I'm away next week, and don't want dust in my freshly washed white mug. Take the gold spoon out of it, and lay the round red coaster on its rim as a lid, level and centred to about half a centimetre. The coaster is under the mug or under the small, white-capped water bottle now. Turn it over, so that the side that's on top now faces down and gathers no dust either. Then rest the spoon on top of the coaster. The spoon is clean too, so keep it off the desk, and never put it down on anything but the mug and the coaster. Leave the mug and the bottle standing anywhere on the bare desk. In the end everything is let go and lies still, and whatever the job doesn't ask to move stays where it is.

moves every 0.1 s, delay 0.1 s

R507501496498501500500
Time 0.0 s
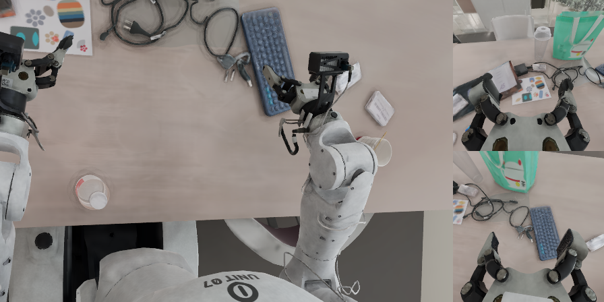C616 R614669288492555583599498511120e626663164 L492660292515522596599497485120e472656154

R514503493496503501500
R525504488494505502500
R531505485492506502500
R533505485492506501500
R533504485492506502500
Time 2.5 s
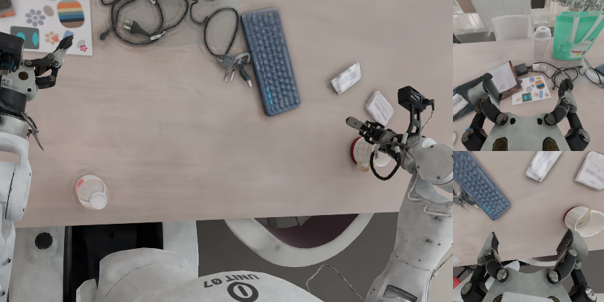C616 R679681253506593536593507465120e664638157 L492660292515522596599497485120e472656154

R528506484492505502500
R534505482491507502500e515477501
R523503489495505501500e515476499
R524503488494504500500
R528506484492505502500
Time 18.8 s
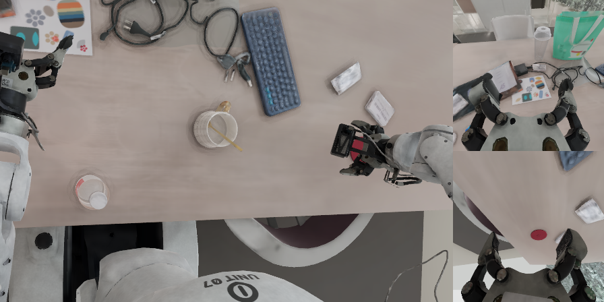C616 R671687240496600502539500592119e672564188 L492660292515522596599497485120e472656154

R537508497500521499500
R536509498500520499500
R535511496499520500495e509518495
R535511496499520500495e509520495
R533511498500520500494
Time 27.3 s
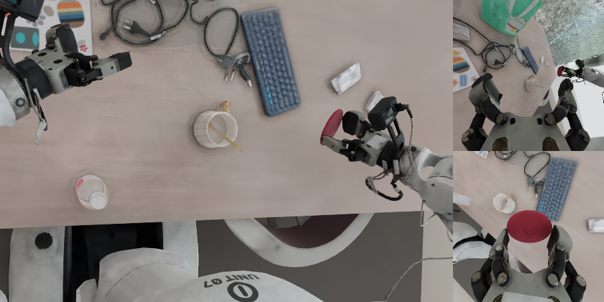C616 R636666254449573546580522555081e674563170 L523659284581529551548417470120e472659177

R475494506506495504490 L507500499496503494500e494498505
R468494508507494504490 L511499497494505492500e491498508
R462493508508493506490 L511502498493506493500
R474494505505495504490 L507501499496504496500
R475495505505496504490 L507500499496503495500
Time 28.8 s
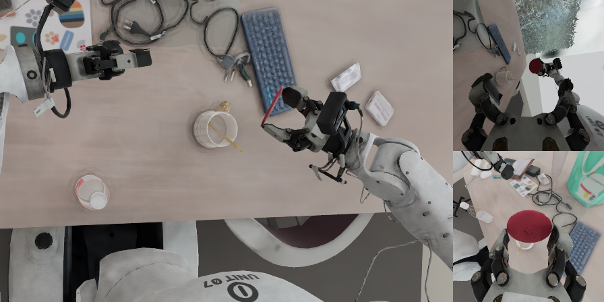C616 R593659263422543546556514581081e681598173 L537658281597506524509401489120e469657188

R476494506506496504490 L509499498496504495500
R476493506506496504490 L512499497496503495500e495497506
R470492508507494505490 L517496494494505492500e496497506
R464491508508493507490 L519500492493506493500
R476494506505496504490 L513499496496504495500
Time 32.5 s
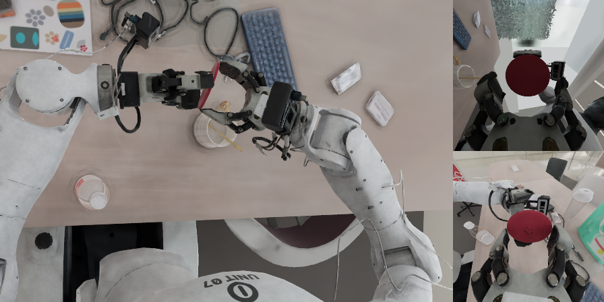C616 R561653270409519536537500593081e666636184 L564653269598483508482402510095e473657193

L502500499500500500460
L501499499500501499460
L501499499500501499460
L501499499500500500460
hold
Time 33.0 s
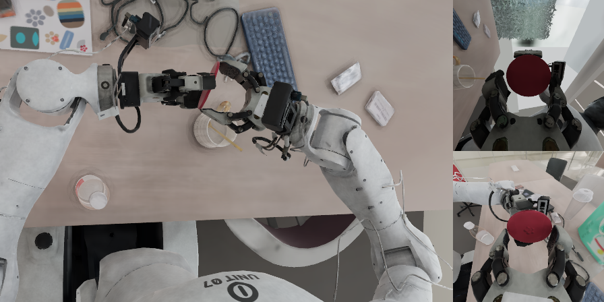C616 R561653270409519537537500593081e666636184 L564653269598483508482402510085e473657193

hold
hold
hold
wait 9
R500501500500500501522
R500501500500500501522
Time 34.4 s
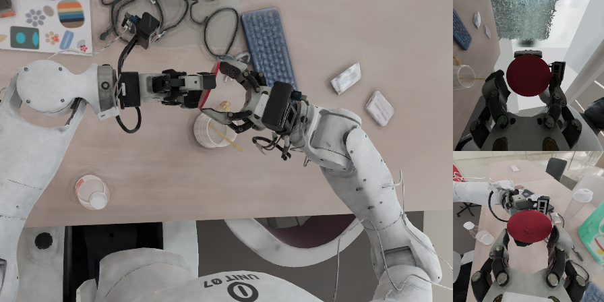C616 R561653271409518537537500593083e666636184 L564653269598483508482402510085e473657193

R500501500500500500518
hold
hold
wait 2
R505499498 L497503499502501502490
R510498496 L495505498504502505490
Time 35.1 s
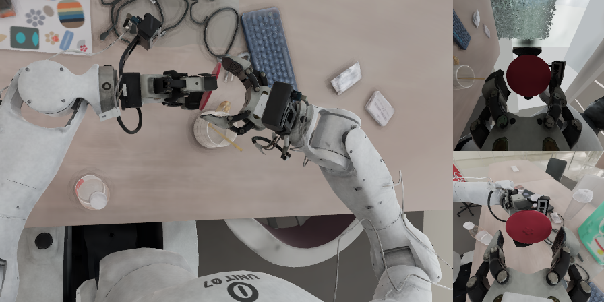C616 R562653270409518536537500593101e667634183 L565653268598483506483402509085e471656193

R519501491497502496500 L489508496509504511490
R525506487495504492500 L485510492514506515490
R525514484491506487487 L482510492516506517490
R523520482488508483487 L482511491516506518490
R521521480488508482483 L482511491517507518490
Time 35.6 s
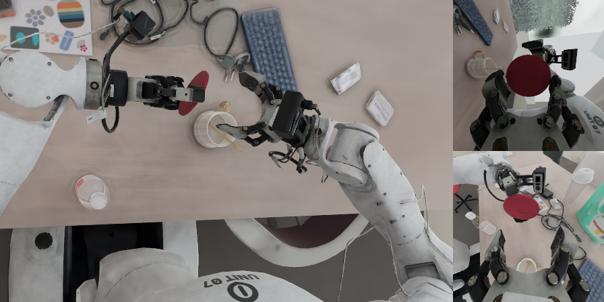C616 R573659264417539541546505588090e674624178 L557659265599510497509401487085e462652197

R520521480488507482490 L482511491517507518490
R520520480488507483485 L482511491516507518490e471482508
R520519482488508483490 L482510490516507518490e471480508
R520520481487508482485 L482512490517507519490
R519518481488508483490 L483511490517507518490
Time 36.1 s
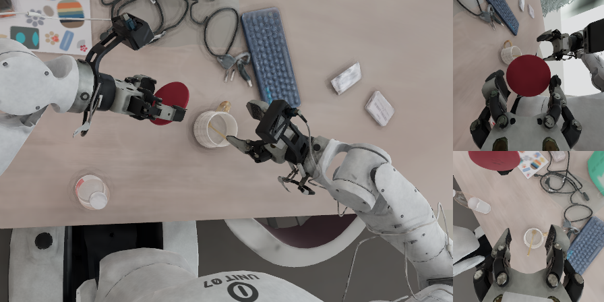C616 R585671254443573538562508578068e677617177 L547665261590544493537418456085e450644200

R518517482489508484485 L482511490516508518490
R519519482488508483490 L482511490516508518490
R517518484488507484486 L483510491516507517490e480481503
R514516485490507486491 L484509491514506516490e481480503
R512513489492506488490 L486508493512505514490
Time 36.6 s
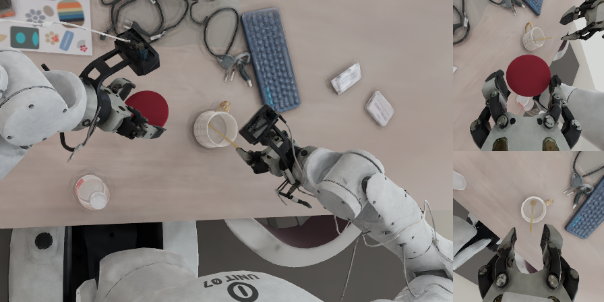C616 R596682244474593526575503566046e674623182 L538671257570571500552449431085e441637201

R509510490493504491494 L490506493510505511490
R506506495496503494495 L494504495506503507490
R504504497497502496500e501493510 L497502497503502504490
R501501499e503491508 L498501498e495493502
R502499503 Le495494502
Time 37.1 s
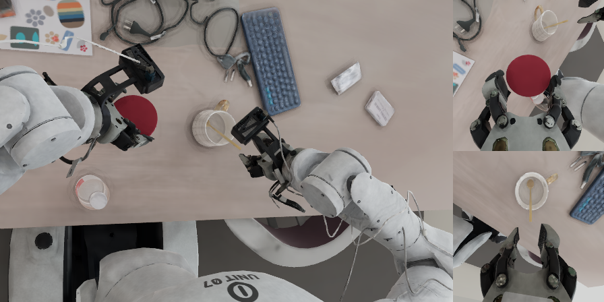C616 R599685240485597518578500563040e672626186 L535673255562578504553462424085e438634201

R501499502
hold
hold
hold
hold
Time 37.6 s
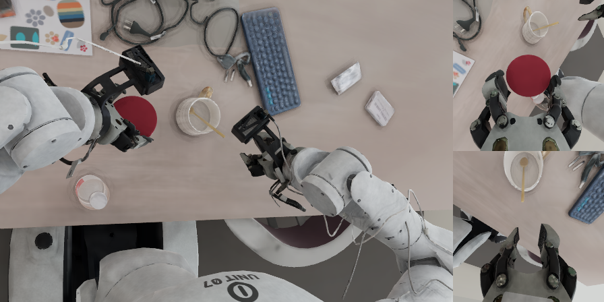C616 R599685241485597519578500562040e672626188 L535673255562579505553463424085e437632202

R494500504
R489501508
R479503514500499501488
R473504519500499500488e482510531
R478503515500499500493e487501528
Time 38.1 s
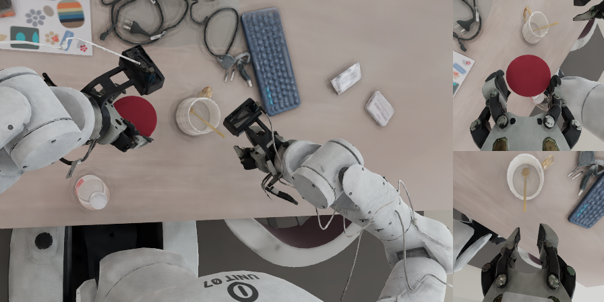C616 R592687246485597518578501562029e668630193 L535673255562579505553463424085e437632202

R486506511
R489511509
R493515504
R497515501e502493506
R499514498e504489506
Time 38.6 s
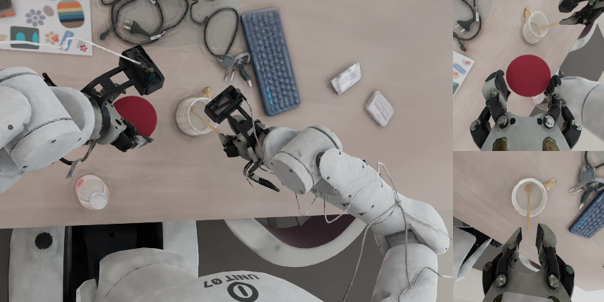C616 R587692249484597519578501563028e663631200 L535673255562579505553463424085e437632202

R503510501
R501508501
R501508500
R500508498e502494503
R499507498e502492505
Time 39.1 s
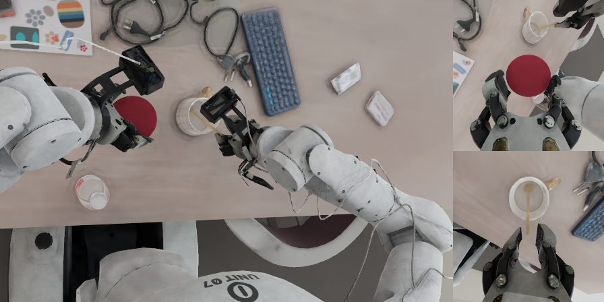C616 R587696249484597519578501563028e664629202 L535673255562579505553463424085e437632202

R501505501
R501506501
R500504499500500500471
R499502498500499500471
R499501499500499500484
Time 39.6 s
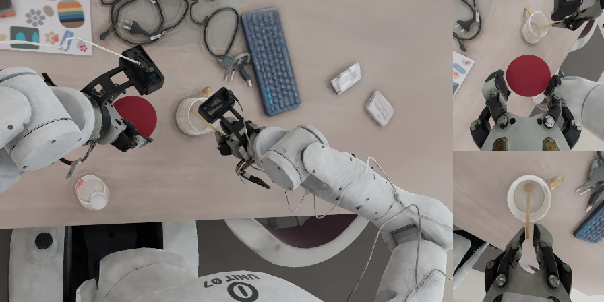C616 R587698250485597519577500563006e664627203 L535673255562579505553463424085e437632202

R499501499500500500494
R499501499500500500494
R499501498500500500494
R499501498
hold
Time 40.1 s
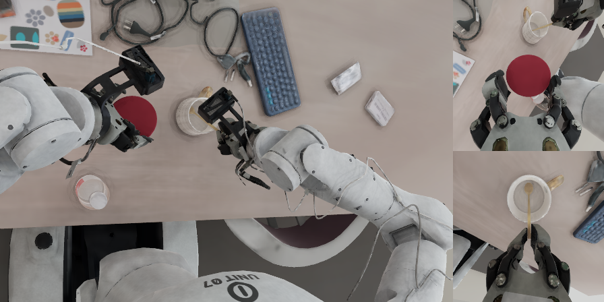C616 R587698250485597519577499563006e665627202 L535673255562579505553463424085e437632202

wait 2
R501497498
R503493497
R508479493502500502494
R511467492504500503494
R516461492507498505494e526468475
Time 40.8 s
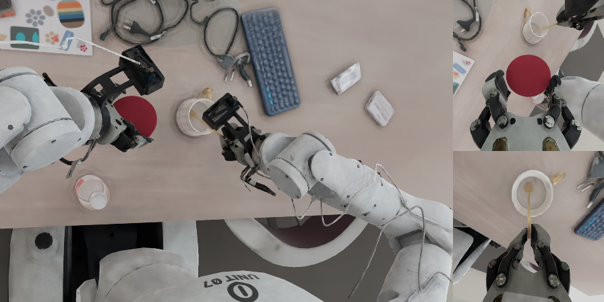C616 R589692246482596520577501564006e669622197 L535673255562579505553463424085e437632202

R519460492508496507494e530460464 Le496494503
R526471496508489508494 L507504499502501502490e501497506
R529482501507483508494 L512508499504502504490
R536492503506482508494 L531515494507503508490
R538495506506481508494 L542523492511504512490
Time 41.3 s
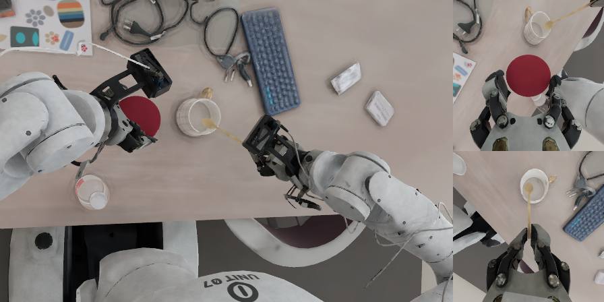C616 R599679243459588524557504582006e679605180 L539678256555583510556473422085e442634206

R547502509506482508494 L549523487511507512490
R552506515507483509494 L546523488510506512490
R550510514505488507494 L538520491508505510490
R542509513504492506494 L530517492506504508490e529500522
R527506509503494504494 L519512496504503505490e518495519
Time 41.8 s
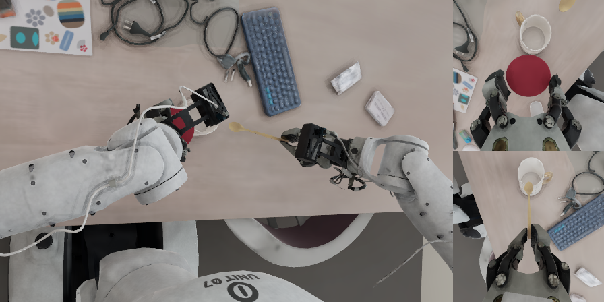C616 R620681247439578517529501596006e681595170 L560688251540589522552497415084e459640215

R518504507502497502494 L511507499503502503490
R507501504 L504504501
R504500502 L502502500
hold
R501499501
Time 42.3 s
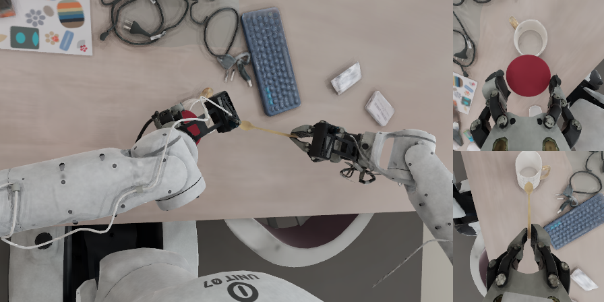C616 R624683248437576516526500597006e681596170 L563690251538590523551501414084e464639219

R501499501
R501498501
R501498501
R501499501
R500499502
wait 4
L505502502
L511503505
L521505510
L527507513500501501490e527496515
L522506510e522494514
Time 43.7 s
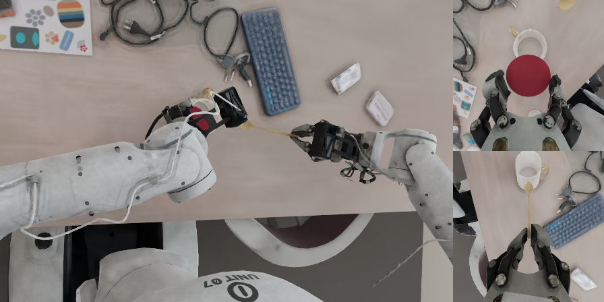C616 R624682248437576517526500597006e681596170 L571692254538590523550500414084e470640222

L517507510
L515508509
L514508507
L510506505
L506507503
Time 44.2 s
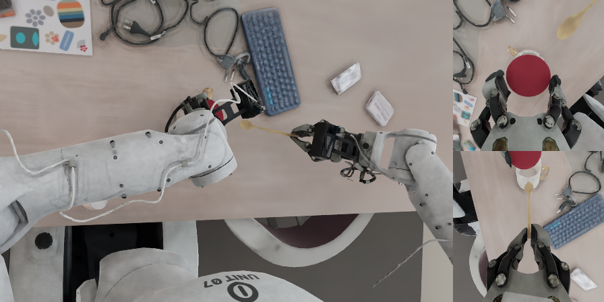C616 R624682248437576517526500597006e681596170 L578695257537590523550501414084e478639225

L503508502
L501508501e501497503
L502508500e501497503
L501506502
L501506501
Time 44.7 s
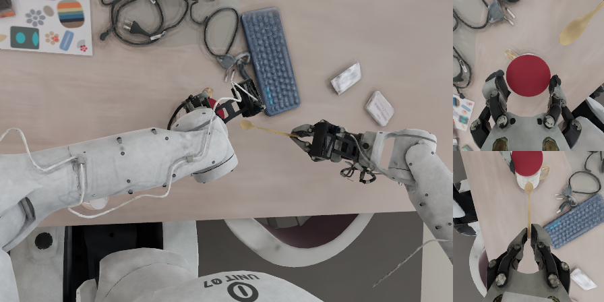C616 R624682248437576517526500597006e681596170 L580699258537590523550501414084e480639226

L501506500
L500505500
L500502499
hold
hold
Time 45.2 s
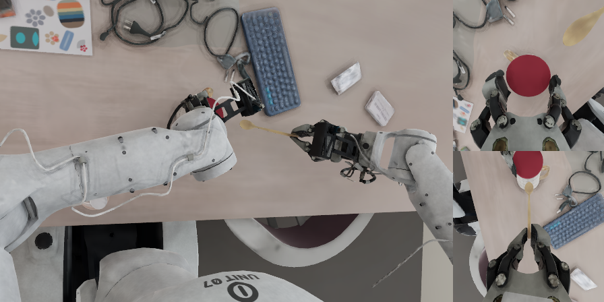C616 R624682248438576517526500597006e681596170 L580700258537590523550501414084e481639226

L500500499500500500527
L500500499500500500527
L500500500500500500523
L500500500500500500506
hold
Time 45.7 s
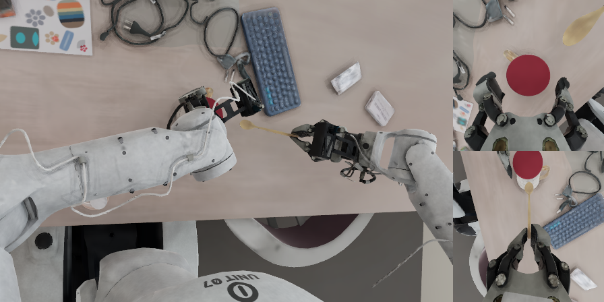C616 R624682248437576517526500597006e681596170 L580700258537590523550501414110e480639226

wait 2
L500494500
L500489500
L494479503501501499500
L487472504
R496502500500500502494 L477476508501502498500
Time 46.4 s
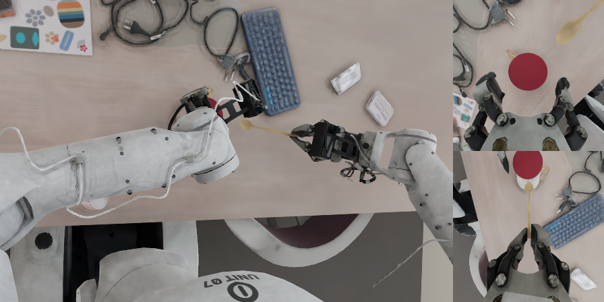C616 R624682248438576517526500597006e681596171 L577693258537590523549501413110e477637226

R492503501501500504494 L471482509502503497500
R492505500501500504494 L468489510
R486509501501500507494 L469489508501502498500
R479511502502500511494 L467489509501503497500
R477513501501500512494 L465489510501502497500
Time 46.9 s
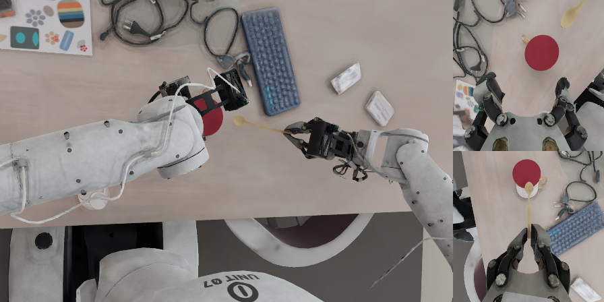C616 R617684251429567520526499597006e681600173 L562686262543588522545501410110e462633224

R476514502501500511494 L466489509501502497500
R474514503501500511494 L465489509502502497500
R473514502501500510494 L465490509502502497500
R474514502501500508494 L467491508501502498500
R476512501500500506494 L470491508501502498500
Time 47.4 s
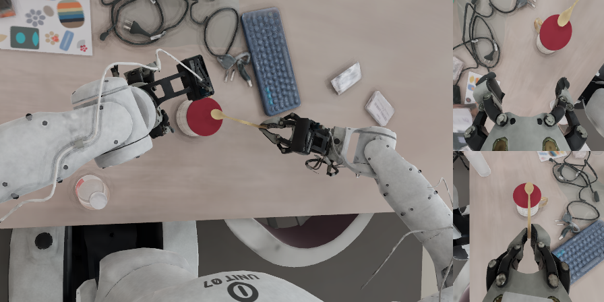C616 R604690254418552522526500597006e679608179 L546681266548585521540500408110e446627219

R480510501500500504494 L475492507
R484508501500500503494 L480494506501501499500
R490506499 L489496503
R494508499500499501494 L491498502
R495510499 L492498502
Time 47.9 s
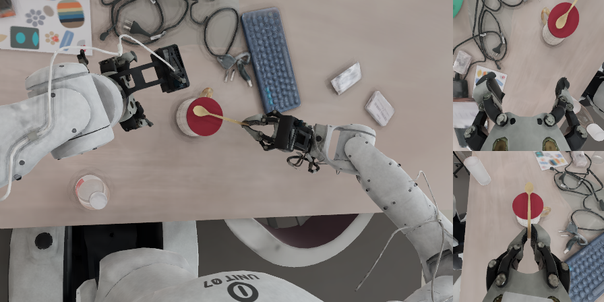C616 R597693255415548522526500597006e677613183 L537679269550584521538501408110e439623215

R495510499500500501494 L492497503500500499500
R496508499 L493497502
R496508498 L493498502
R497506498 L496499501
R498506497 L498499501
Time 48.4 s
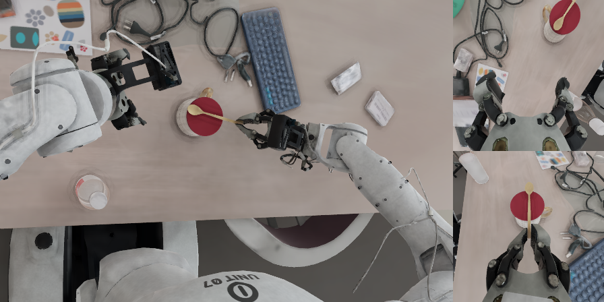C616 R595696255415548522526500597006e676616185 L534678269551583521538501407110e437622214

R500508498
R500507498
R500504498
R499502498
R499502497
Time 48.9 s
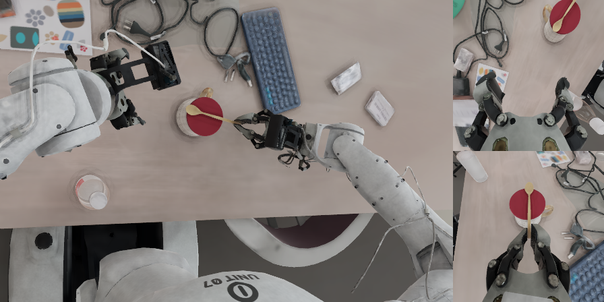C616 R595698256415548523526500597006e676617185 L534678269551583521538501407110e437622213

R500502497
hold
hold
hold
R500500500500500501524
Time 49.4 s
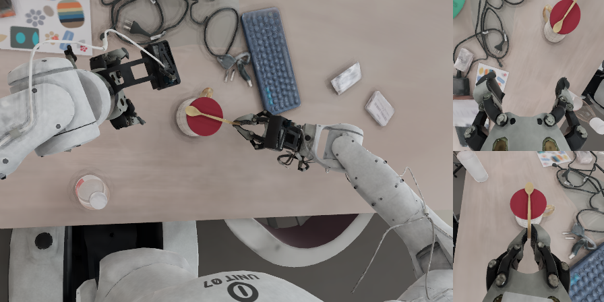C616 R595699255415548522526501597006e676617185 L534678269551583521538500407110e437622213

R500500500500500501524
R500501500500500500518
hold
hold
hold
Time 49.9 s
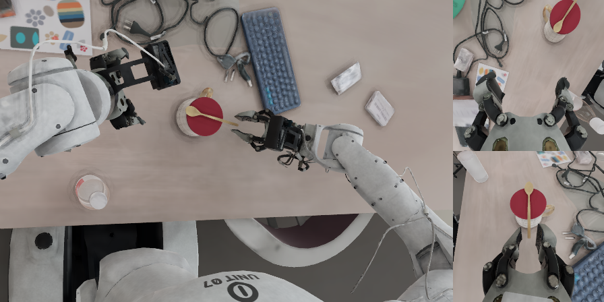C616 R595699255415547522526501597028e676616184 L534678269551583521538500407110e437622213

hold
R504497499
R508493498
R516481497
R522471497
R524460500
R523455499
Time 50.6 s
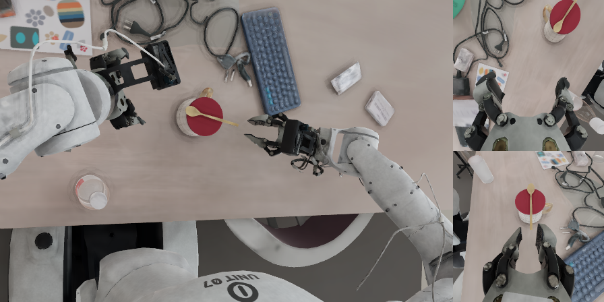C616 R603689252415547522525502597028e679610180 L534678269551583521538500407110e437622213

R517464501
R512476501
R505488501
R502495502
R500497502
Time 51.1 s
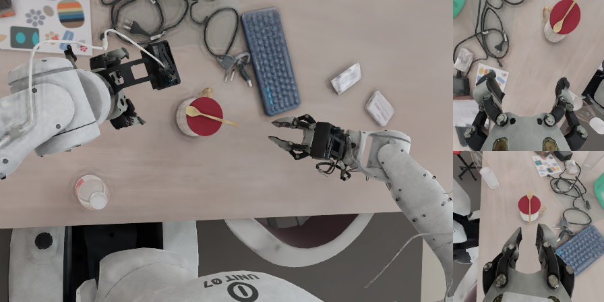C616 R608679251415547522526501597028e681602175 L534678269551583521538500407110e437622213

R500497502
R500497502
R500498502
hold
hold
hold
